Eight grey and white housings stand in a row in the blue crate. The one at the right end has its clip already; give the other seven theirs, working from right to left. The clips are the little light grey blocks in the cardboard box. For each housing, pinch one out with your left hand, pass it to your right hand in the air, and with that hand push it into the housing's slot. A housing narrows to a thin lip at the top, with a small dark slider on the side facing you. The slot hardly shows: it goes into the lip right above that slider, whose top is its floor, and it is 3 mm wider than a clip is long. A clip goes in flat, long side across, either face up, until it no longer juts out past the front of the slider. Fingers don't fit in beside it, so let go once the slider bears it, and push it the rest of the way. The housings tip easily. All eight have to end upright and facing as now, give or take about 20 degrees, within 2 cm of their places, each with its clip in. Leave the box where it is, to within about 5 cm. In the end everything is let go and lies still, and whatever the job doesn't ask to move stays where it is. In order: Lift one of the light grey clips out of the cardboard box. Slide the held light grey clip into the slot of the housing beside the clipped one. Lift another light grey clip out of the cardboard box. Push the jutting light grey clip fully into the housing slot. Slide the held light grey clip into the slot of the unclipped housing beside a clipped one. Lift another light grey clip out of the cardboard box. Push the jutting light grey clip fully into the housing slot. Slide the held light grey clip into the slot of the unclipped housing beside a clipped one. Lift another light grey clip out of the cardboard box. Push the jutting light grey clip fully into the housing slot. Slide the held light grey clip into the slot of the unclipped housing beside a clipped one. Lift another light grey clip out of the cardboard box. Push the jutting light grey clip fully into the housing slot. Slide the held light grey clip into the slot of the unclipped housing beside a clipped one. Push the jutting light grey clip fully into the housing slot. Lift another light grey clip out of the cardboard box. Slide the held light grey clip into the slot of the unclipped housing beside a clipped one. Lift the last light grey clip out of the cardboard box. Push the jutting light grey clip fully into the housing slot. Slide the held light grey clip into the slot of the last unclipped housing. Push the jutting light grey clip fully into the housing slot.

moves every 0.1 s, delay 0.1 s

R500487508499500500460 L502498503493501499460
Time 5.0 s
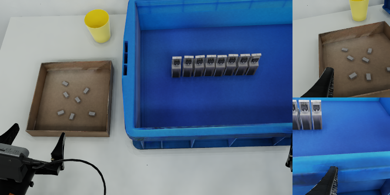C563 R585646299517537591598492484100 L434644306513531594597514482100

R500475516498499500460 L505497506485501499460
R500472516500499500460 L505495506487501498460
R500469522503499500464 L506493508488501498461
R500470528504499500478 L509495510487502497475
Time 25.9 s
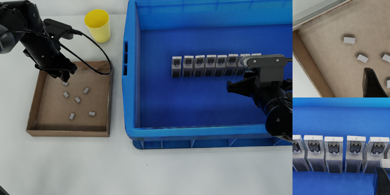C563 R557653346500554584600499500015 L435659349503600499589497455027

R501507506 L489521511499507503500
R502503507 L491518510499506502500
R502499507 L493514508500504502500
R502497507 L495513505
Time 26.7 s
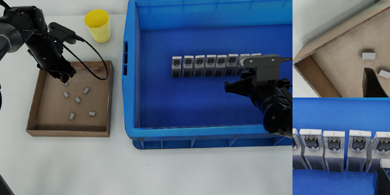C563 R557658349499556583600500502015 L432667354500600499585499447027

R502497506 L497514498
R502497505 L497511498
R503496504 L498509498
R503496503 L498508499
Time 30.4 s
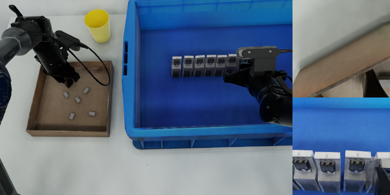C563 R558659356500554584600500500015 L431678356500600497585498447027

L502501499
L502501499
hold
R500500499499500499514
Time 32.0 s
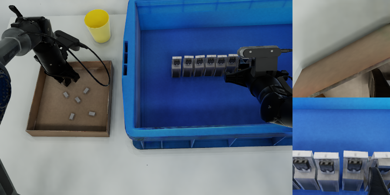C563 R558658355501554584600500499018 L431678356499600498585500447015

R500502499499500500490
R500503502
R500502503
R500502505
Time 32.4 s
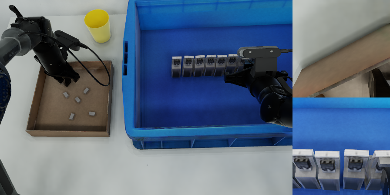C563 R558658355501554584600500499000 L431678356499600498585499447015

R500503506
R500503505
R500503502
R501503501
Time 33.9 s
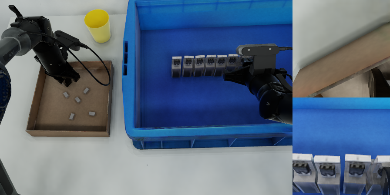C563 R558659357501555584600500499000 L431677356500600496585498448015

R479488475503497497500 L522461497504490496500
R475488477504497496500 L526461498506488495500
R473486479505497496500 L529462497506487495500
R471485480506498496500 L531463495506487495500
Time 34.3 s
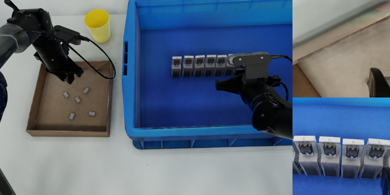C563 R550656349498553585600498503000 L437668353504600497589496455015

R469485481506498496500 L532464494505487495500
R468485481506498495529 L534465492505486495500
R467483482506498496529 L534466492504486494500
R466482483506498496519 L534466492505486494500
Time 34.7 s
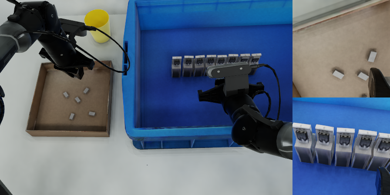C563 R540653344497550586600493507010 L446660351508600501594493466015

R466483483506498496500 L535467492505486494500
R466484482506497495500 L537467493506486494500
R467487482506497495500 L537468494505486494500
R467487482505498495500 L538469494506486494500
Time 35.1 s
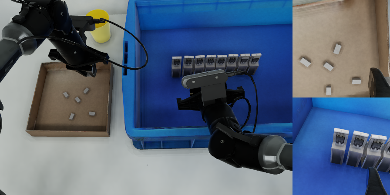C563 R525647338494545589599488512029 L459651347513599505598489482015

R466487482505498495500 L539470494506486494500
R466488482505498495500 L539471494506486494500
R466488482505497495500 L539472494506486494500
R466488482505497495500 L539473494506486494500
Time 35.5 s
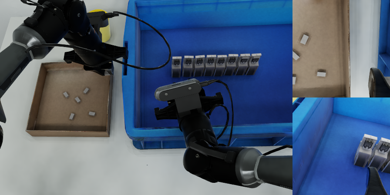C563 R512644332492540591597483516029 L472645344517598510599484496015

R467487483505498494500 L538474495506486494500
R479491488504499496500 L524479498506490496500
R484493498503499496500 L521480500506491496500
R486493505503499497500 L521481500506492496500
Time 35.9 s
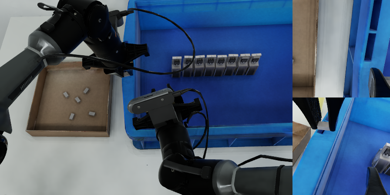C563 R501640328490537592596478519029 L483641340519597513598480508015

R486492508503499497500 L521480501507492496500
R488493508503499497500 L520482501507493496500
R491494507503500497500 L516483503506494497500
R492494505502499497500 L514484504506495497500
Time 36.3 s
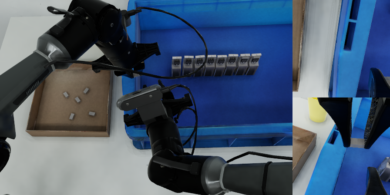C563 R496639330489535593595476520029 L489638338519597516597478515015

R493494505502499498500 L512485504506496497500
R496495504 L508489504505497497500
R497497505 L505490505505498498500
R497497506 L503491506505498498500
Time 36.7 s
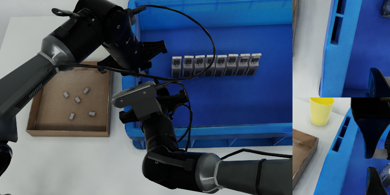C563 R494638332489534593595475520029 L492636337520596518596477518015

R497497508 L503491506505499498500
R497498506 L502491506505499498500
R497499503 L502491506505499498500
R497499501 L502491505504499498500
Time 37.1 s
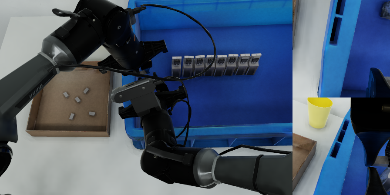C563 R494637334490534594595474520029 L492636338520596519595476518015

R498499500 L501492503503500499500
R498499500 L501494501
R498499500 L500497500
hold
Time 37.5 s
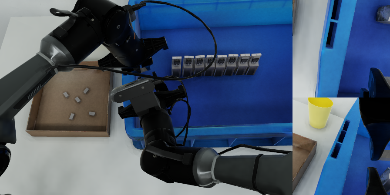C563 R494637334489534594594474520029 L493635339521595522595475518015

hold
hold
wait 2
R499499503
R498498505
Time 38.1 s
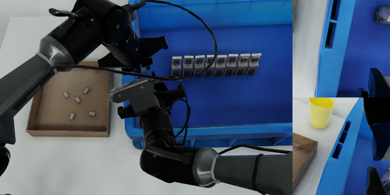C563 R493637334489534593594474521029 L493634339521595523595474517015

R498498506
R498499505500500499495
R499500504500500499495
R499500502
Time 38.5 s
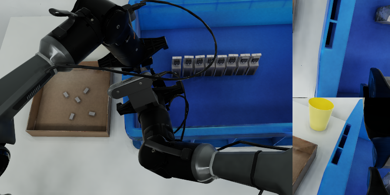C563 R493636336489534594594473521026 L493634339521595523595474517015

hold
hold
hold
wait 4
R500500500500500500488
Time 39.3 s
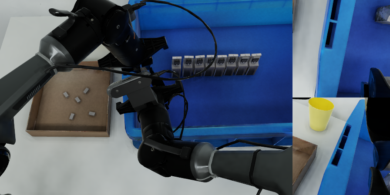C563 R493636336489534594594473521024 L493634339521595523595474517015

R500500500500500500488
R500500500500500500494
hold
hold
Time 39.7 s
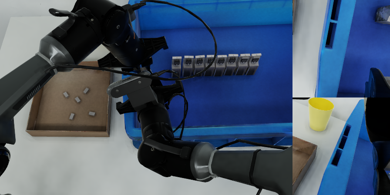C563 R493636336489534594594473521015 L493634339521595523595475517015

hold
R500500500500500500507
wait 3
L500500500500499500513
L500500500500499500513
L500500500500500500507
hold
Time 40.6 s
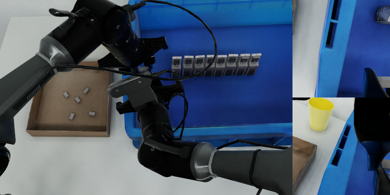C563 R493636336489534594594473521015 L493634339521595523595475518027

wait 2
R504502493499501501500 L494498507
R508504486 L488497514
R522508489497503503500 L476501514497494500500
R536509495496506505500 L467507511494488501500
R535506500497507505500 L471510505493488501500
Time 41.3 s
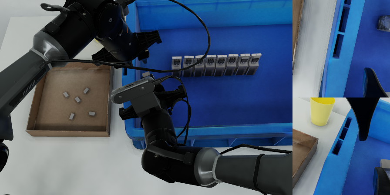C563 R495638333489535593594474521015 L488633343520595524595474520027

R537507505497507505500 L473513500493487502500
R539508508496506505500 L472515498493486502500
R540508510495506506500 L470514498493486502500
R541508511495506506500 L469514499493486502500
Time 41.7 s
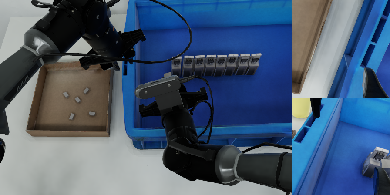C563 R506641334494538592596478515015 L481637344516596521592477533027

R541508511495506506500 L469515500493486502500
R540509510496506506500 L471516499493486502500
R541509510496506506500 L472519499493486502500
R541509510496506506500 L472522499492485503500
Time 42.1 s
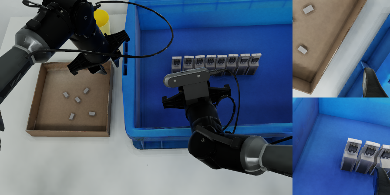C563 R521644339499544590599486509015 L471642344511598516585482550027

R540509509496505505500 L474523500493486503500
R540509509495505505500 L476526502493485503500
R540510510495505506500 L477528502493485502500
R538510510495505506500 L478528504493485502500
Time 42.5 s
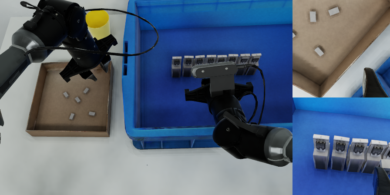C563 R535647342502548588600491503015 L463648344506599511577489563027

R535515512495506506500 L478530504493485502500
R532519515495506505500 L478530504493485503500
R528519515496505505500 L479529504494486502500
R518518512497503503500 L480527505494487502500
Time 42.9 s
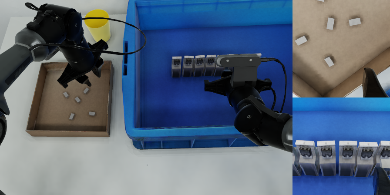C563 R545651346504552585600497497015 L458655345503600505567494574027

R508515508 L482525505495488502500
R503511506 L484522505495490502500
R502508506 L487519504496491502500
R501505506 L488516504497493501500
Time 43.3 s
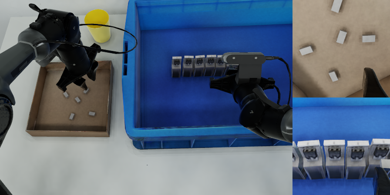C563 R549656350505555584600499495015 L452663346500600500556500583027

R501502504 L492511503498495501500
R501501504 L494510502499497501500
R501501505 L496511501
R501501505 L497513501
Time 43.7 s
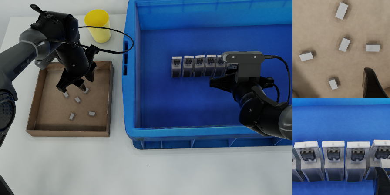C563 R550657352505555584600499495015 L450666347499600499553501585027

R501502505 L497514500
R501502505 L497514500
R501501504 L497511499
R501500502 L497508499
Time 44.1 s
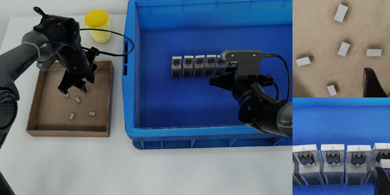C563 R550658353505555584600499495015 L450669347499600499553501585027

L497506499
L497505499
L497505499
L497504500
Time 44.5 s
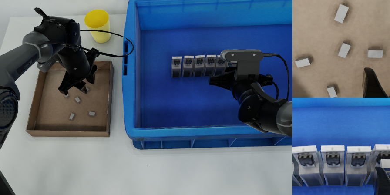C563 R550658353505555584600499495015 L450670347499600499552502585027

L498503500
L499501500
hold
hold
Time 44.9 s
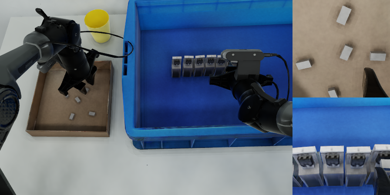C563 R550658353505555584600500494015 L450671347499600498552503585027

R500501502 L495506503
R501501503 L491510505500501499500
R501501503 L490512506
R500500503 L493512504
R500500503 L498511502
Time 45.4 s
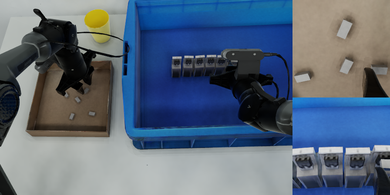C563 R550659354505555584600500494015 L447673349499600498551503586027

R500499503 L500510501
L501507500
R500500502 L502505500
R499501502 L502505499
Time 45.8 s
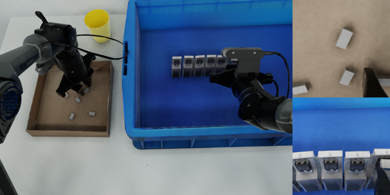C563 R550658355505554584600500494015 L446676349499600498552503586027

R499502503 L502503499
R499502503 L502502499
R500503504
R500503504 L502500500
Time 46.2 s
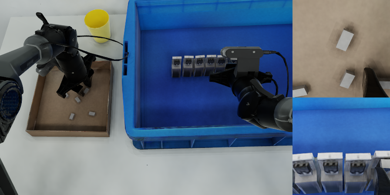C563 R550659356505554584600500494015 L446677349499600498552502586027

R500502503 L502501500
hold
hold
hold
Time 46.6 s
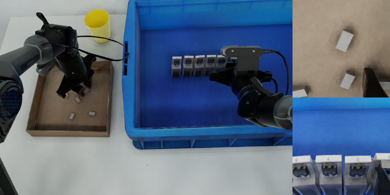C563 R550659357505554584600500494015 L446678349499600498552503585027

hold
R499501500500500500514
R499500500500500500510
hold
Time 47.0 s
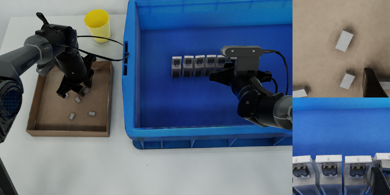C563 R550660357505554584600500494024 L446678349499600498553503585027

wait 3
R499498495 L501500499
R499497492 L502500499
R501497492 L502500499
R502498492
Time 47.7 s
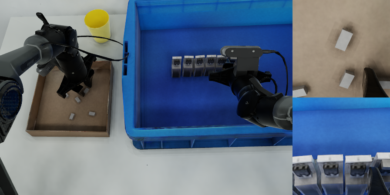C563 R550659356505554584600500494025 L446678349499600498552502585027

R503499493
R503499496500500499475 L500500499500500500494
R502499497500500499475 L500500499500500500494
R502500501500500499490 L500500499500500501488
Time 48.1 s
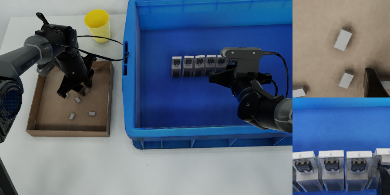C563 R550659355505555584600500494005 L446678349499600498552502585024

R502500504 L500500498499500501490
R502500504 L499499498499500501495
R501500506
R501501507
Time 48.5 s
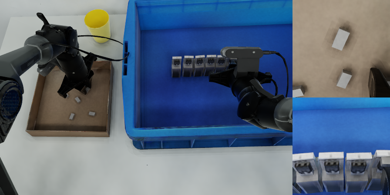C563 R550659356505554584600500494000 L447678350500600499552501585015

R500502506
R500502503
R500502502
R500502502
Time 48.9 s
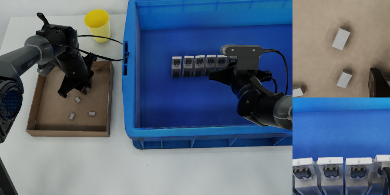C563 R550659357505554584600501493000 L447678349500600499552501585015

R500502501
R500501501
hold
hold
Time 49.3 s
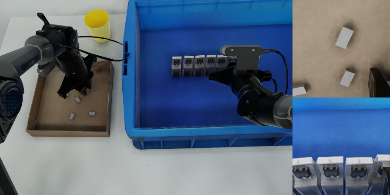C563 R550659357505555584600500494000 L447678349499600497552503585015

hold
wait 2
R500496492 L501488501501502499500
R499492483 L502477501502504499500
R488488476502498499500 L508465499504509499500
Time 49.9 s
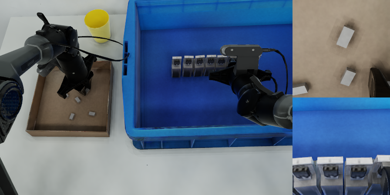C563 R550659357505554584600499494000 L447677348499600497552503585015

R478487472503497497500 L514458498507513498500
R475487475505497496500 L517460497507514497500
R474485477506497496500 L519462496507515497500
R472485477506497496500 L521463495506515497500
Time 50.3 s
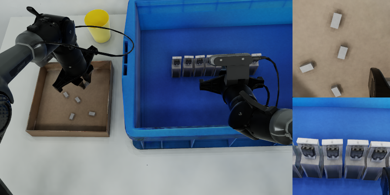C563 R541655349502552585600496500000 L450665348500600503563497578015

R470484477506497496500 L524462494506515497500
R481487484505499497500 L518472496505510497500
R479486486505499498529 L521475496505511497500
R475484485506498497529 L525474496506512497500
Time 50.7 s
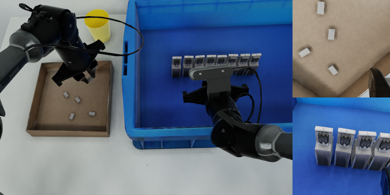C563 R531652343500548588599491505005 L455655346503600508573492567015

R469483481506497497518 L531470496507514496500
R478488486504498497500 L524477497505510496500
R479490485504499497500 L526479497505511496500
R476489484505498496500 L531479496505512497500
